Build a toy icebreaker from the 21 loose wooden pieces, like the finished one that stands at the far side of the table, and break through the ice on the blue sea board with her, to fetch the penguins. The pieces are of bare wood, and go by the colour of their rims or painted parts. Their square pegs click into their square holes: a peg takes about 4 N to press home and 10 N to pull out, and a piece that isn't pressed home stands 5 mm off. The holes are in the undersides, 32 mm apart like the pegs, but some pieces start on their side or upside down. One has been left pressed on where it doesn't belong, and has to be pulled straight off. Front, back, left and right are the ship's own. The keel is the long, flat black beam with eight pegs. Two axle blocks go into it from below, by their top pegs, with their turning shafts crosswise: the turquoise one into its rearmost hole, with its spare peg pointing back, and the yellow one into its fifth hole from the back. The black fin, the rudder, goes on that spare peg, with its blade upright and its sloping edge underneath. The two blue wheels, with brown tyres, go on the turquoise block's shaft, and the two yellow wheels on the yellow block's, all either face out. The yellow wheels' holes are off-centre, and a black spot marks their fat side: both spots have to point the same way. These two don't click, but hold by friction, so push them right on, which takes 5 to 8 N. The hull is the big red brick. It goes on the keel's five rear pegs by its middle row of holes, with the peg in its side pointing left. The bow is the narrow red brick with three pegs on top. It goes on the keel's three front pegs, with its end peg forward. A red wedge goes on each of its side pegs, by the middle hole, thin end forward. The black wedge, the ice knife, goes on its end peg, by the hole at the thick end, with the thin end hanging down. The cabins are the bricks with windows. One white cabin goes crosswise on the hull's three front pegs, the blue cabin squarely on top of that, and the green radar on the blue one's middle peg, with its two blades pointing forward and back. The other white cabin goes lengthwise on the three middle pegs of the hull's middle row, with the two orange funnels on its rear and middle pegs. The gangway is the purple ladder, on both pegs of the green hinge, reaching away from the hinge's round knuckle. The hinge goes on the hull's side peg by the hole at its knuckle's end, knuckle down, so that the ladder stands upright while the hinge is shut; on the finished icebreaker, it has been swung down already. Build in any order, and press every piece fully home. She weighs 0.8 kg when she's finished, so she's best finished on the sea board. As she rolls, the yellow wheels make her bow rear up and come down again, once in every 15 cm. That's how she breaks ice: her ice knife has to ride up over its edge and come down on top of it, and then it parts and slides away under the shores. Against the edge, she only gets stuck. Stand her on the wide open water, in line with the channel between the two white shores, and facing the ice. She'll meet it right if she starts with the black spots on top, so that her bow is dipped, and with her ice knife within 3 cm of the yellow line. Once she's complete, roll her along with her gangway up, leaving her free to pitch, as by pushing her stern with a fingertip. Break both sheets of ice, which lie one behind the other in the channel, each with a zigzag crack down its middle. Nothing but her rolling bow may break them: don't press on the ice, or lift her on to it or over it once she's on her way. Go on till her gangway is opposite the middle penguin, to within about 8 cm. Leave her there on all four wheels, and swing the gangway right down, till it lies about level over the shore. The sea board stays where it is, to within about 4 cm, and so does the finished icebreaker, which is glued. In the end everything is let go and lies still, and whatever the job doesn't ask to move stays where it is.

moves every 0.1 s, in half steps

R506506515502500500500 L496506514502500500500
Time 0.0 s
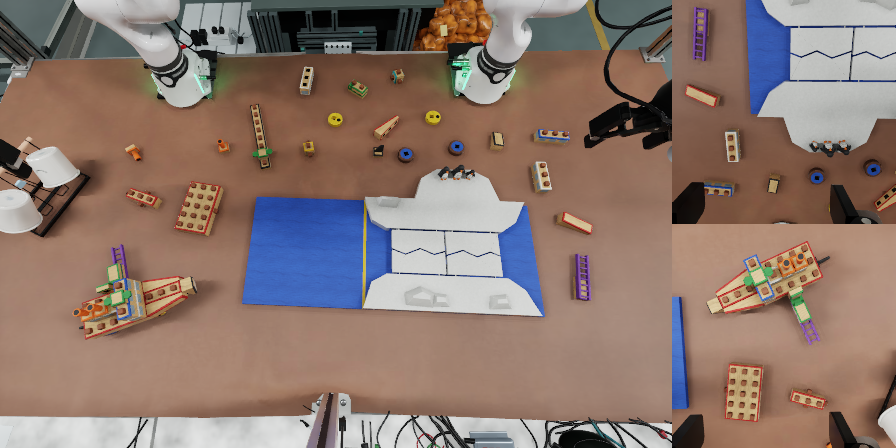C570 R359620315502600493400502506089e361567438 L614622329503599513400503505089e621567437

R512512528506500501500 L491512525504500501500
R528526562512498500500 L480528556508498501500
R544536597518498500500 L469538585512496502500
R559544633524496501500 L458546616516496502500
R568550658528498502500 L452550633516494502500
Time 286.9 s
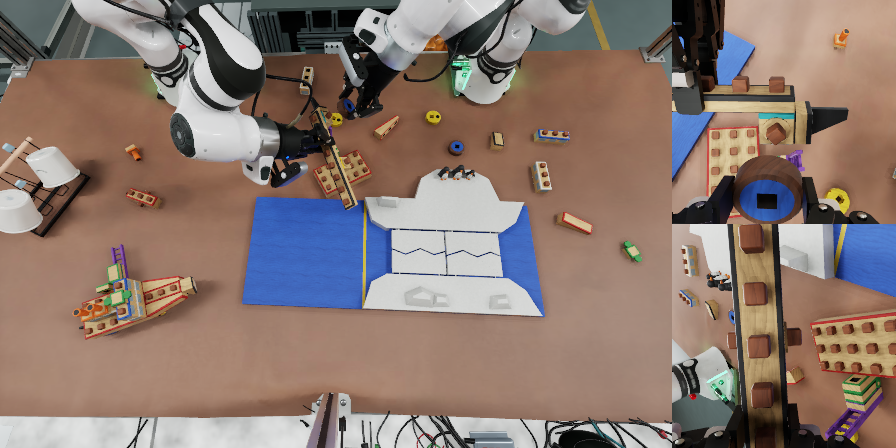C570 R491673365564567538431572491032e378575422 L501666386451587499464481591051e618564456

L499496506
L497498504
L496500501
L496502499
L496502497
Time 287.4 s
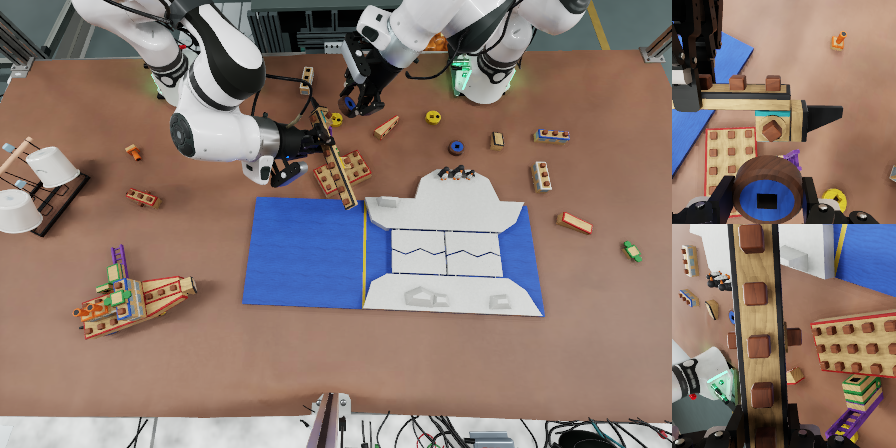C570 R491673365564567538431572491032e378575422 L502665387450587499464481591051e619564457

L496502497
L496502497
L496502497
L496502497
L496502497
L496502497
L494502499506494501490
L494500501510488501490
L492500503524472505490
L489498507535458507490
L487498510547446508490
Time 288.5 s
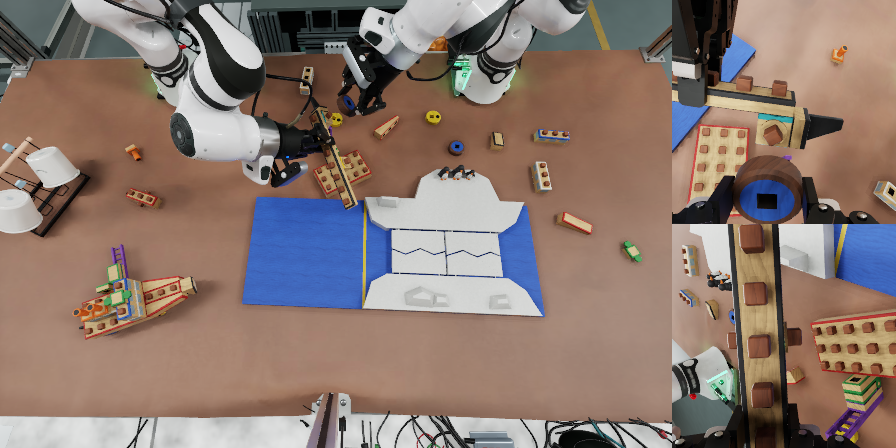C570 R491673365564567538431572491032e378575422 L501664387447584501453470583051e619564456

L486500514554440507490
L486500516554446505490
L486502514550452503490
L489502511540464501490
L487502508532472500490
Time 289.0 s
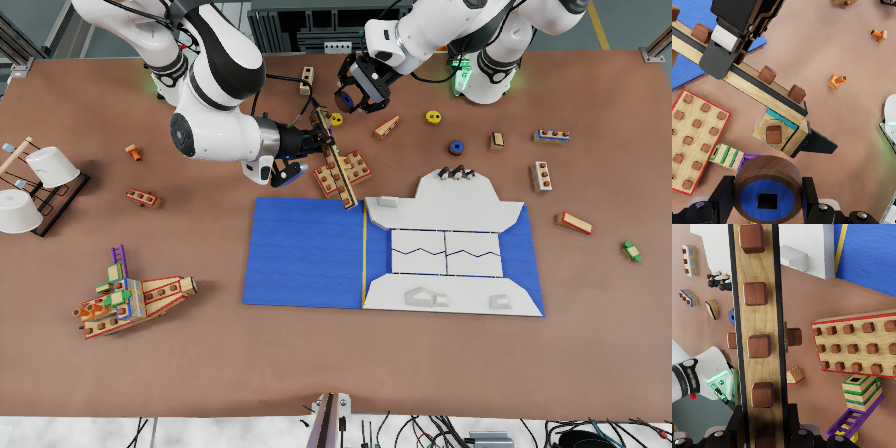C570 R491673365564567538431572491032e378575422 L499664389441581506434448554051e619564456

L487500504522484499490
L489500505514490498490
L490500503510496499490
L490500503508498499490
L490500503508498499490
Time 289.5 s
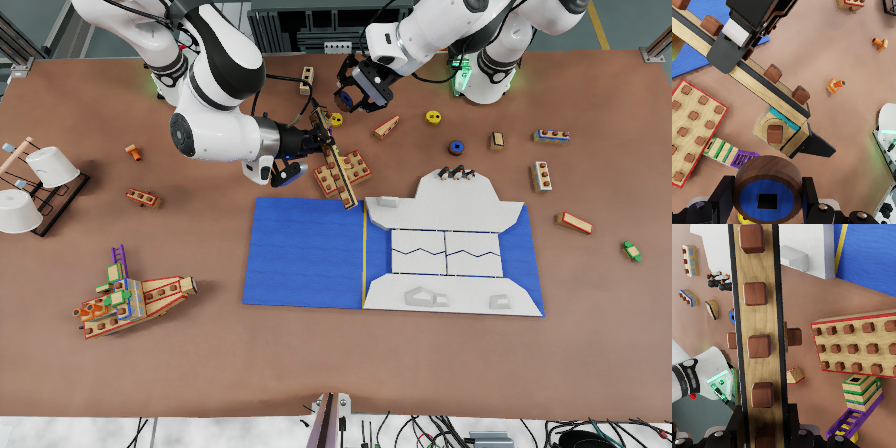C570 R491673365564567538431572491032e378575422 L499664389440580507432445548051e619564456

L490500503506498497490
L490500501506498499490
L492502499
L496502499
hold
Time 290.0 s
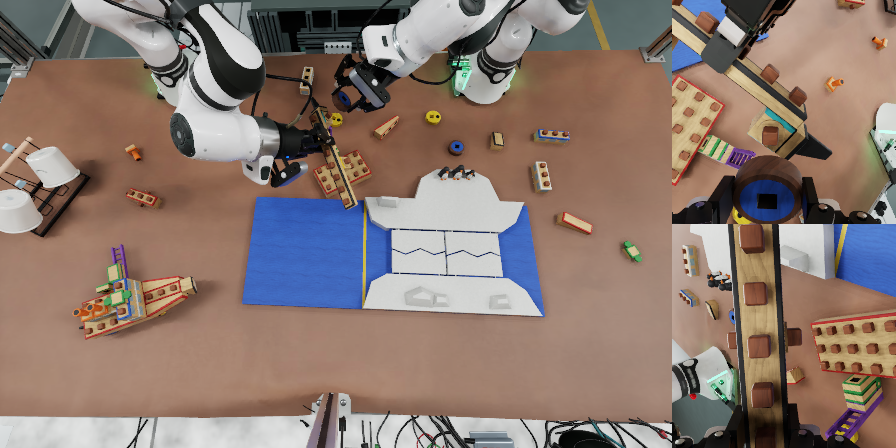C570 R491673365564567538431572491032e378575422 L498664389441580509431444546051e618564455

hold
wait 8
L499498492
L494496483
L484498472
L475502462
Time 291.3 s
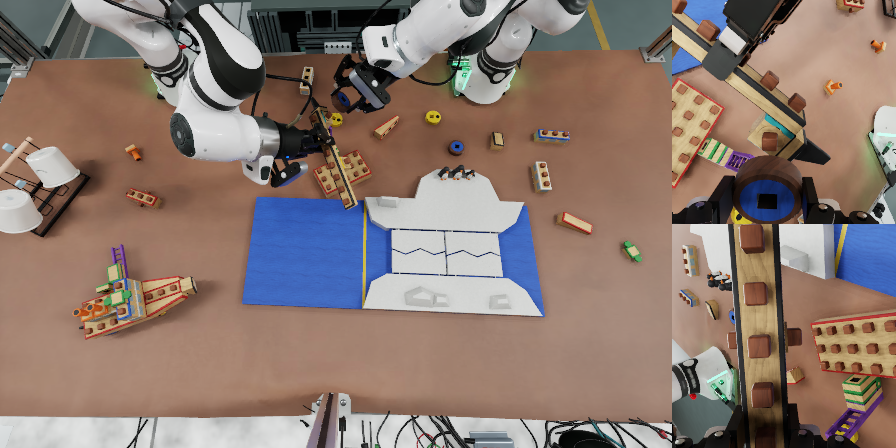C570 R491673365564567538431572491032e378575422 L497663388440580509431443545051e618564454

L472512466
L471522472
L478522481
L483518488
L489510490
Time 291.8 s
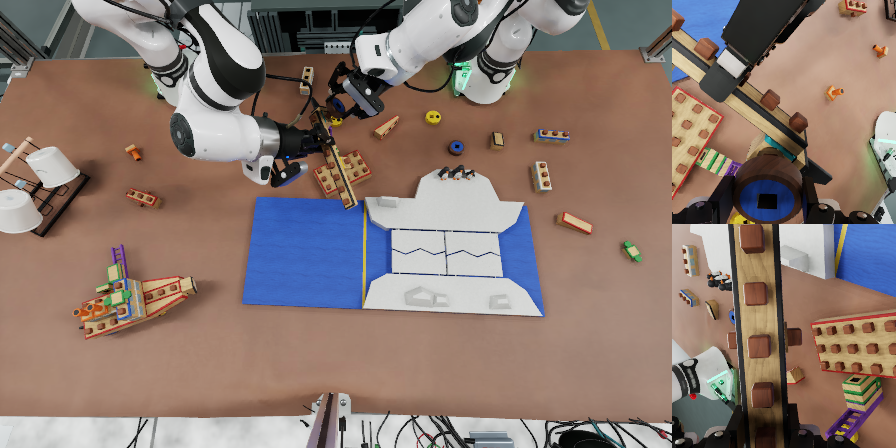C570 R491673365564567538431572491032e378575422 L494664385441580509431443544051e614565451

L493506493
L493506495
L495506495
L495506495
L495506495
L497504496
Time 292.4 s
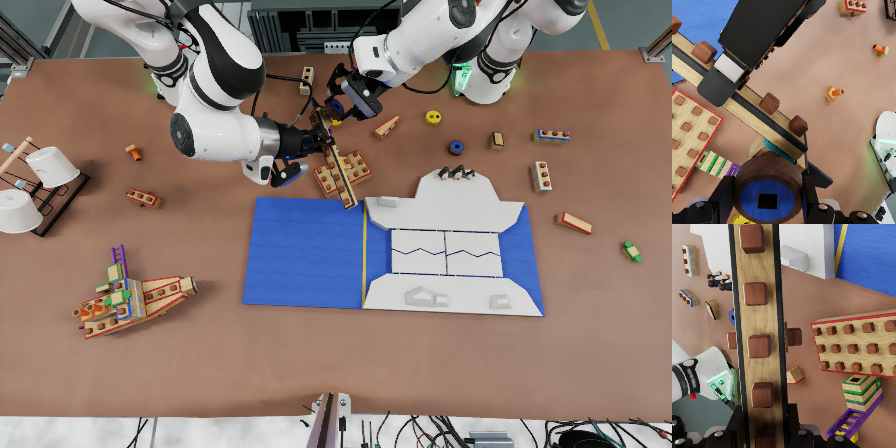C570 R491673365564567538431572491032e378575422 L494665384441580509431444545051e613565451

L498504498
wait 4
L500500500
L498502498
L496504497
L494506497500502502490
L490508497
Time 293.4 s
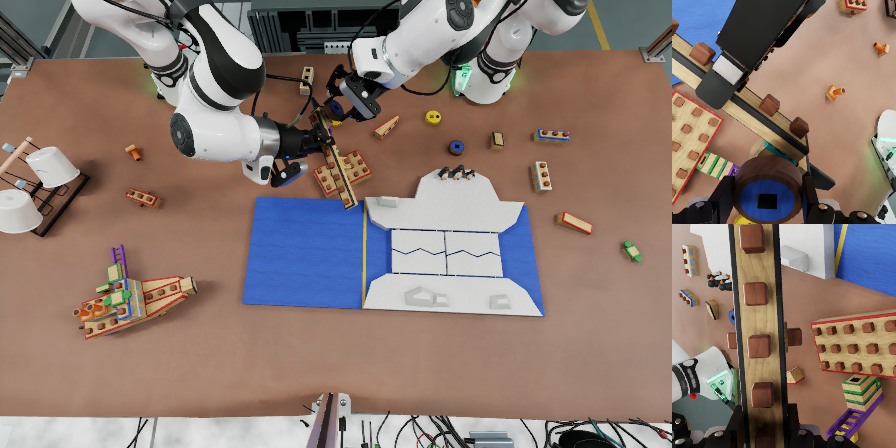C570 R491673365564567538431572491032e378575422 L493666384441580510431444547051e612565450

L488510496
L486510496
L484510496
L486508496
L488508498
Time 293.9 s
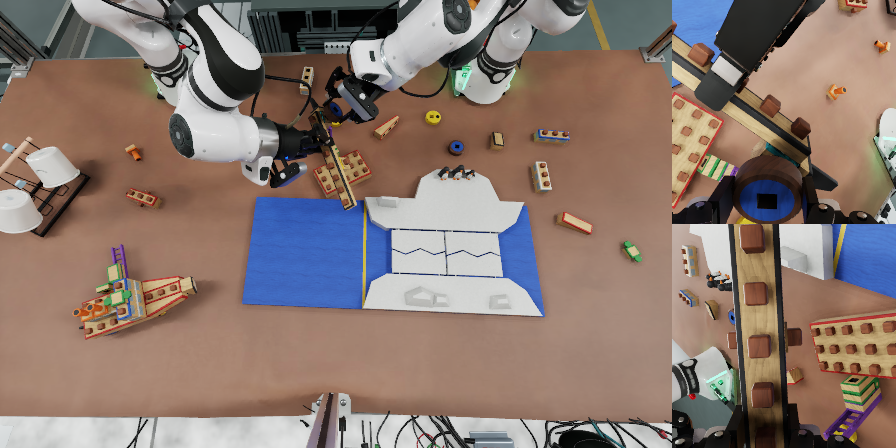C570 R490673365564567538431572490032e378575422 L493666383441580510432444548051e611565449

L488506498
R504498503 L488506498
R504498503 L488506498
R504498503 L488506498
R504498501 L490506499
R504496501 L492506499
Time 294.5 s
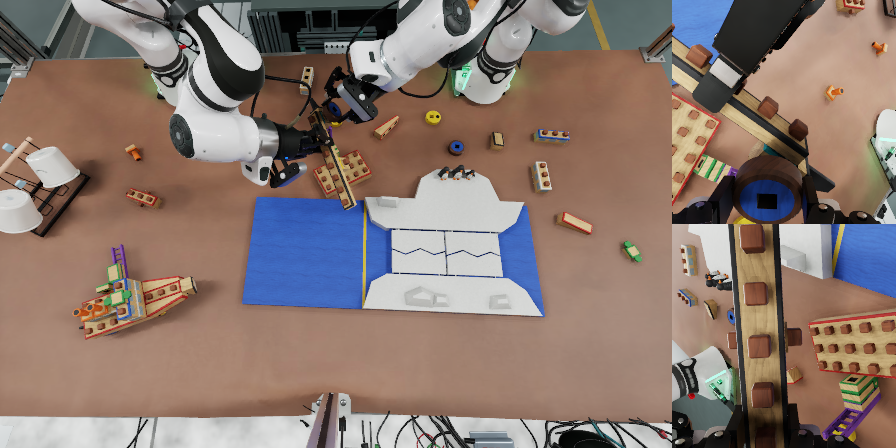C570 R490673365564567538431572490032e378575422 L492666384440580510432443547051e611565449

R504496499 L494508497
R506494499 L496506497
R506494499 L496506497
R508494501 L498506498
R508494501 L498506498
R508494501 L498506498
R508494499 L498506498
R508494501 L498506498
R508494501 L498506498
R508494501 L498506498
R508494501 L498506498
R508494501 L498506498
R508494501 L502500500
R508494501 L508492501
R508494501 L516486502
R508494501 L522478505
R508494501 L526474505
R506494501 L529470508
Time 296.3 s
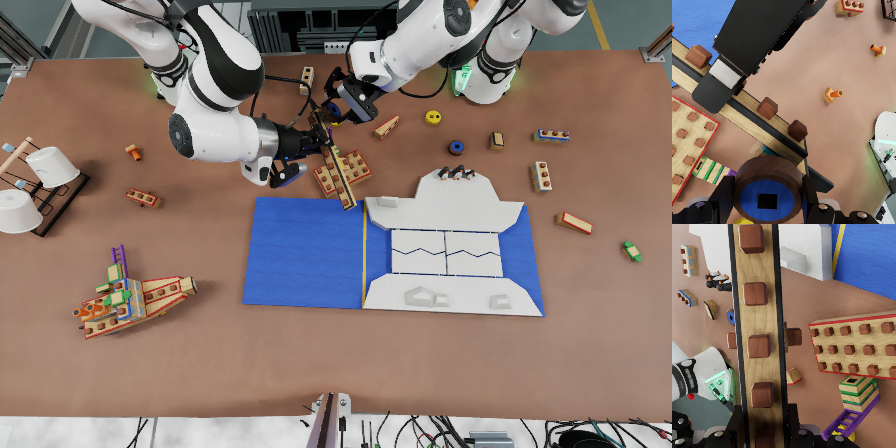C570 R490673364564567537431572490032e378575422 L492666383440579510432443546051e611565449

R506498503 L529472510
R503500504 L529476512
R503502506 L526478514
R501504506 L526480516
R501504506 L526482516
R499504506 L526482516
R499504504 L526482514
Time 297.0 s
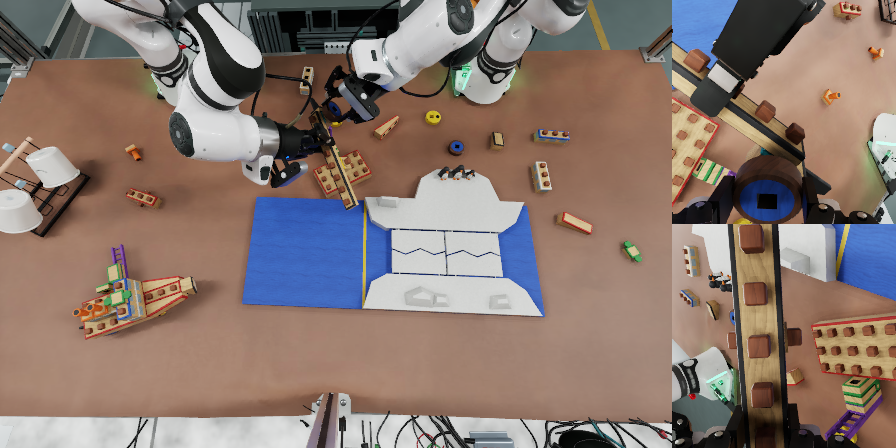C570 R491672364564567537431572489032e378575422 L492665383439579509433443546051e611565449

R499504504 L526482514
R497504504 L526484514
R494506499 L523488511
R489508494 L519492509
R485510490 L515498506
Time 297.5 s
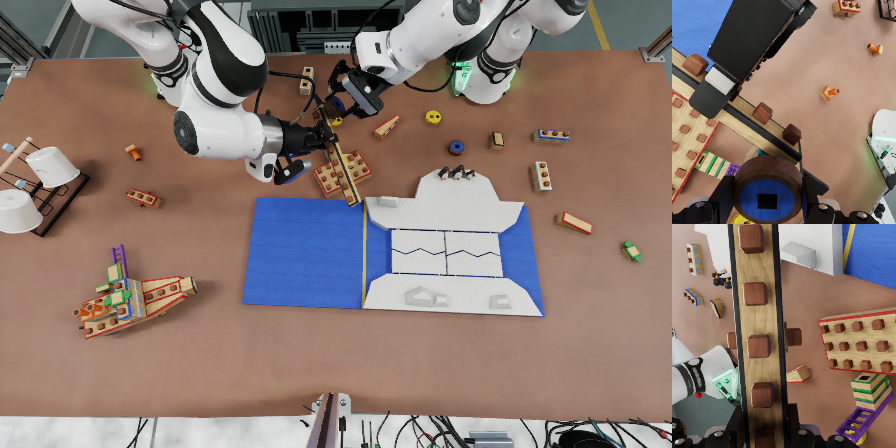C570 R493671366565566538432572492032e379575422 L494662384440579510432443547051e614565451

R483510490 L510502501
R483510490 L504502499
R485510492
R488510496
R492510501
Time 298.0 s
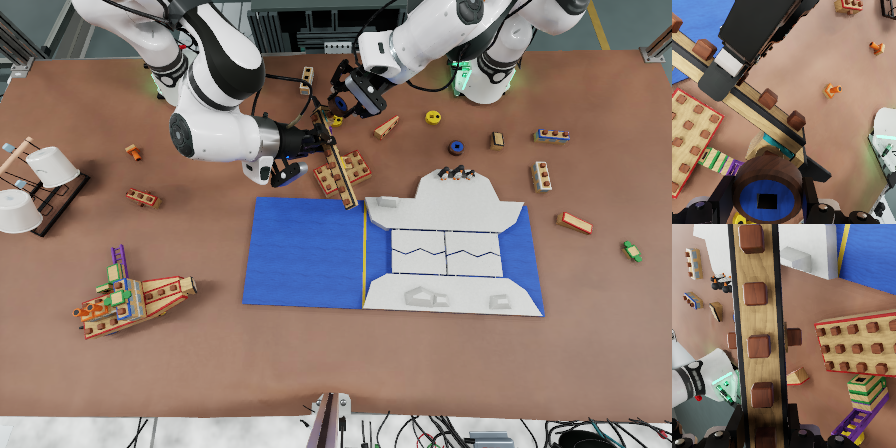C570 R491672364565566538431572493032e378575422 L496663385440580510432443546051e615565452

R494508501498496502490
R496504501
hold
hold
hold
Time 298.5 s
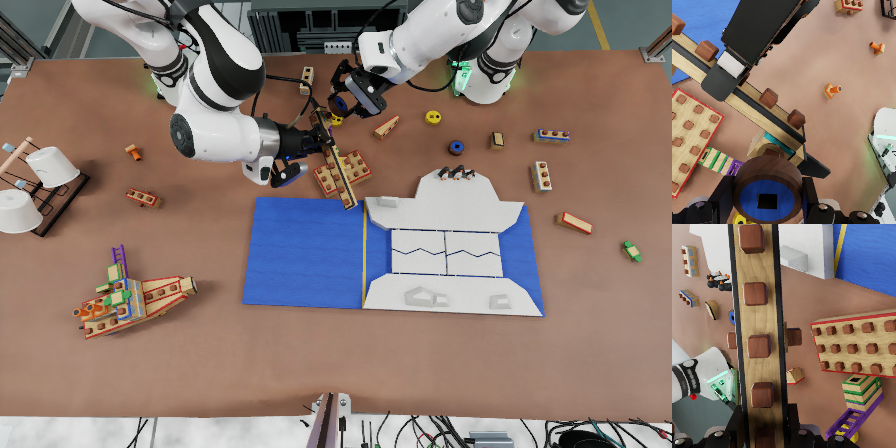C570 R491673365564567538431572491032e378575422 L496663385440580510432443546051e615565452

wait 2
L503504510
L509506521
L514508528
L519510537
L518504535
L512500528
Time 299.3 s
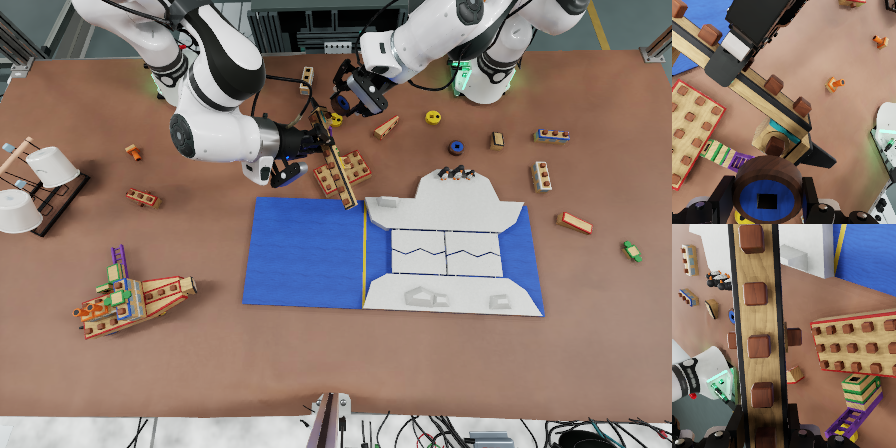C570 R491673365564567538431572491032e378575422 L497664387441580511432444546051e616565453

L508496519
L504496515
L502498512
L502500512
L503498510
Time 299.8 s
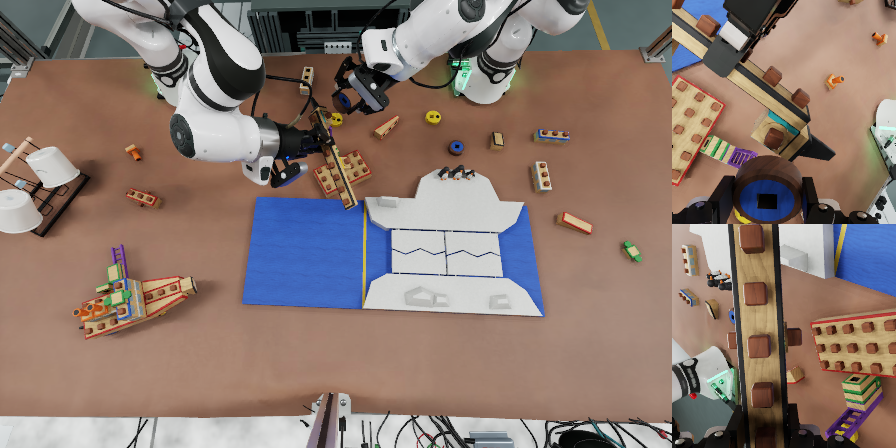C570 R491673365564567538431572491032e378575422 L498664389441580511432444547051e617564454

L501498506
L499496504
hold
hold
hold
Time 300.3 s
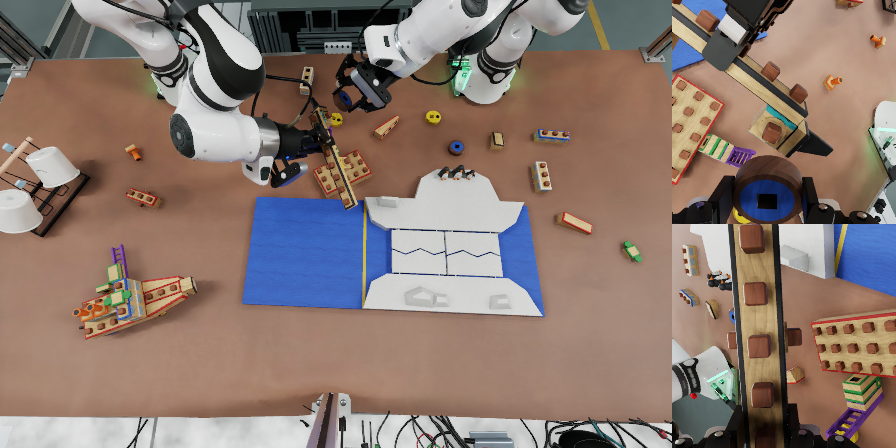C570 R491673365564567538431572491032e378575422 L499664390440580510432443547051e619564455

L498502498
L498502498
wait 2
L498502498
hold
L497502494494506499490
L493500489488512498490
L490500485478520495490
L488500480473528494490
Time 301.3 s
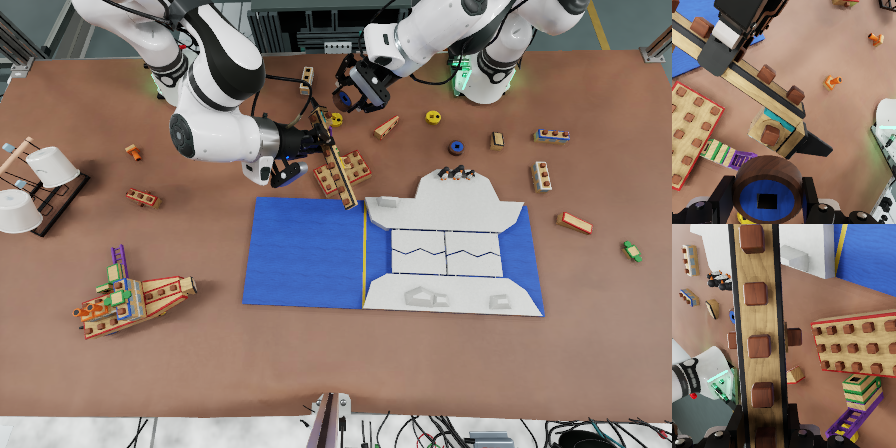C570 R491673365564567538431572491032e378575422 L498663389440580509434445550051e619564455

L485498476469532492490
L483498474467534492490
L480500469467534490490
L478504469469534490490
L472516470475526491490
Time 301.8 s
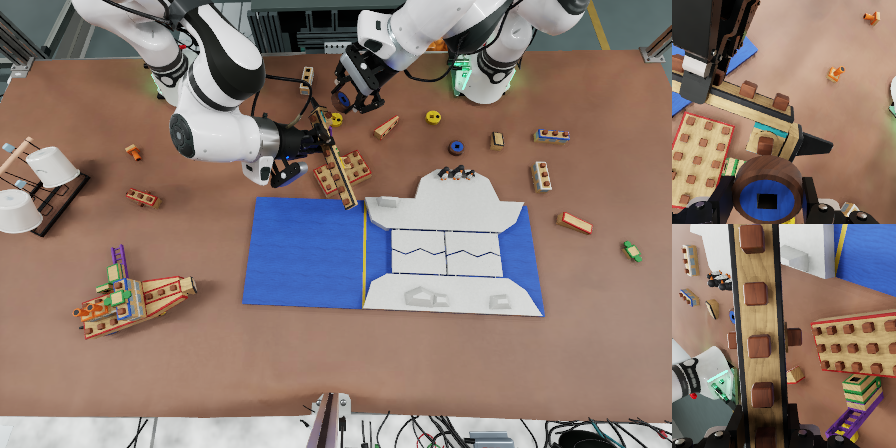C570 R491673365564567538431572491032e378575422 L497662387444583504443458571051e618564455

L467526471483520494490
L471526476489512494490
L477522479493508493490
L483514480495506495490
L484508482497506496490
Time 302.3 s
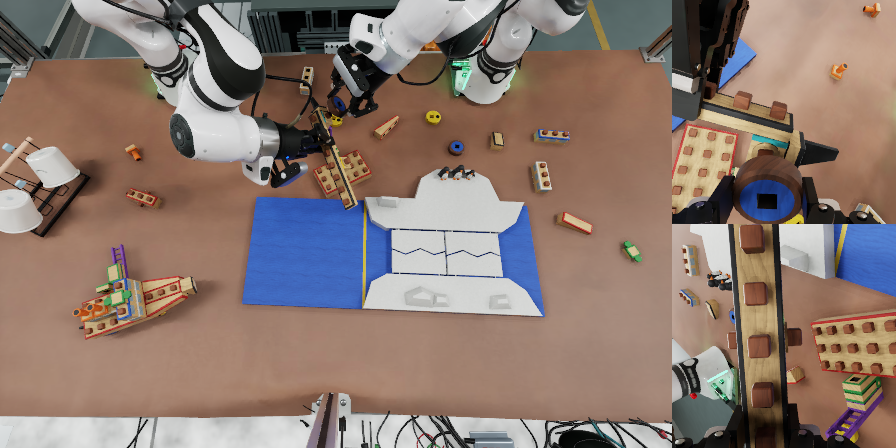C570 R491673365564567538431572491032e378575422 L495664386446584503447463577051e615565453

L488506482497506496490
L488508482497504496490
L490508485499504496490
L493508489
L499506492
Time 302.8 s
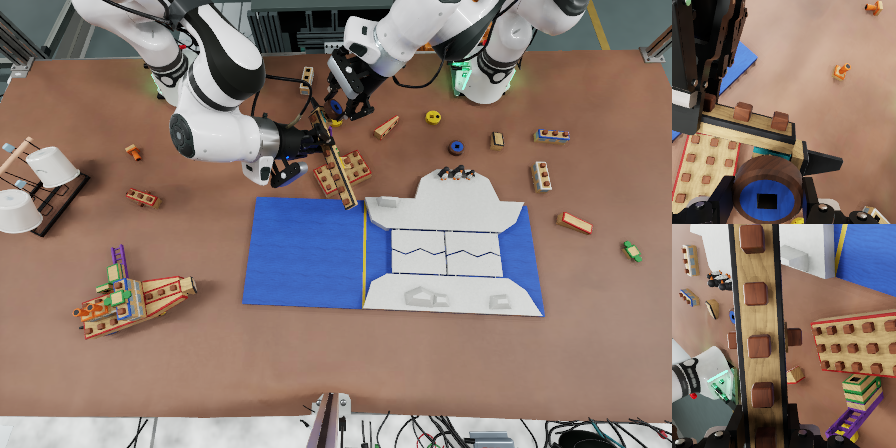C570 R491673365564567538431572491032e378575422 L493665384447585502448465578051e613565451

L503502496
L506498499
L508496501
L508496503
L508496503
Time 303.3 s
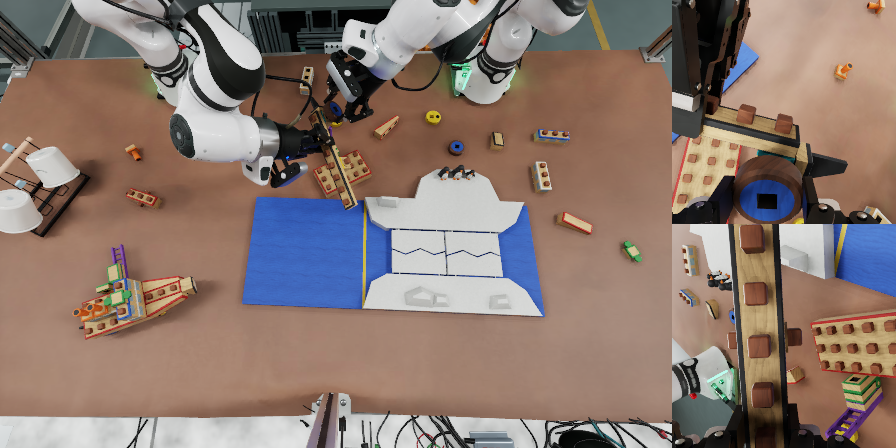C570 R491673365564567538431572491032e378575422 L493665383447585503448465578051e612565451

L505496505
L503496504
L503496504
L503496504
L503496504
L501498504
L499500504498502502490
L497504504
L496506503
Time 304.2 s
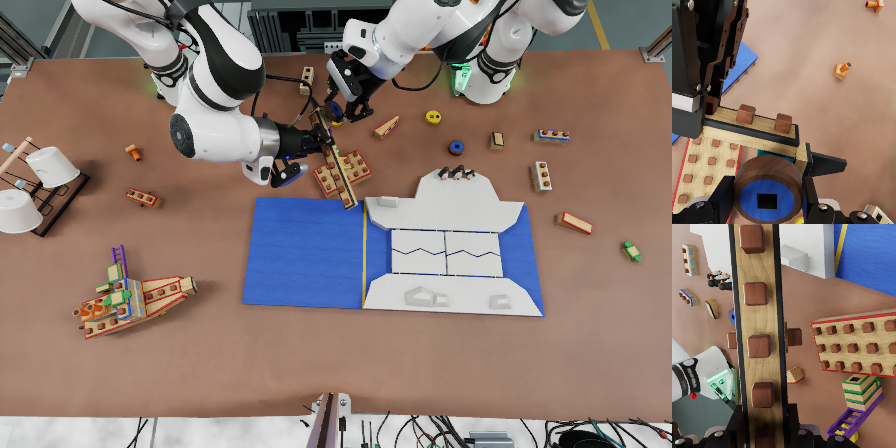C570 R491673365564567538431572491032e378575422 L493665383447585503449466579051e612565451

L494508503
L492512503
L490514503
L486516502
L488516502
L488516502
L488516500
L488516500
L488516502
L488514500
L488512498
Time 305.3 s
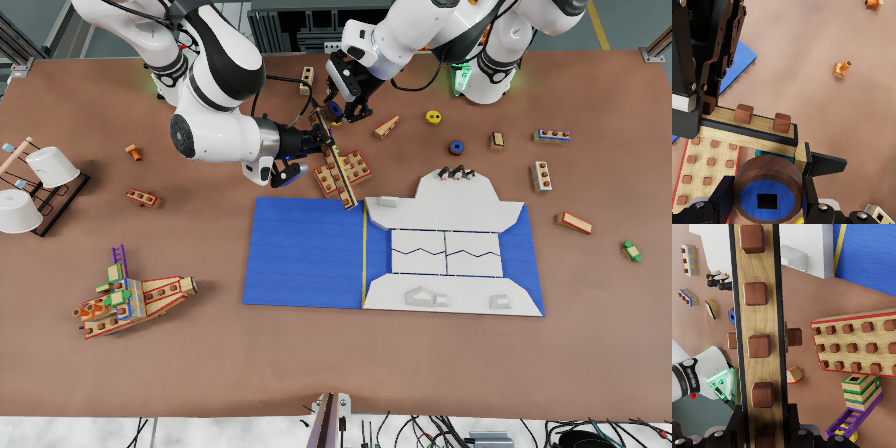C570 R491673365564567538431572491032e378575422 L492666383448585503449466579051e612565450

L490510499
L492506499
L496502499
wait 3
L492506499
L486514498
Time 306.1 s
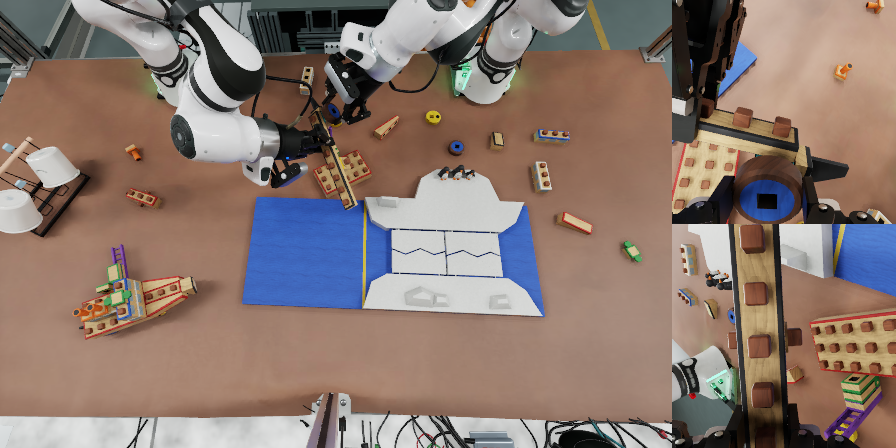C570 R491673365564567538431572491032e378575422 L491667383447585502449466579051e610565450

L480520497
L476524497
L478522499
R504496501 L482516500
R508492503 L486514502
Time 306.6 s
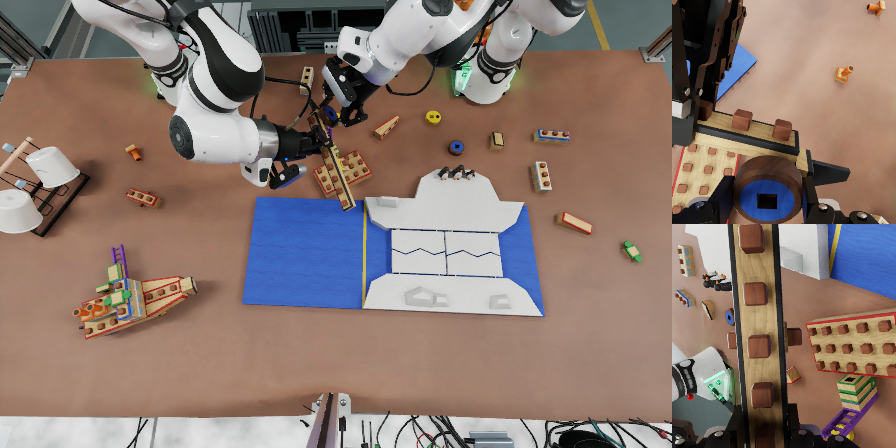C570 R490674364564567538430571491032e378575421 L490669383446584502449466579051e609566449

R508492503 L488514502
R510492503 L488514502
R510492503 L497504504
R508492503 L505494507
R508492503 L505494507
R508492503 L505494507
R508492503 L505494507500502498514
R508492503 L505494507500502498509
R508492503 L505494507500502498509
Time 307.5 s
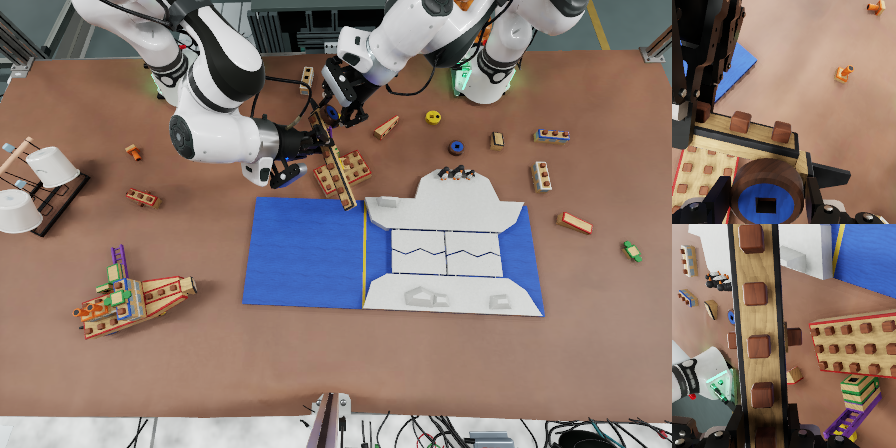C570 R491672364564566538431572491032e378575421 L490669383446584502449466579059e609566449

R504496503 L505494507
R490510501 L508494503
R490510501 L508496503
R490510503 L508496503
R490510503 L508496503
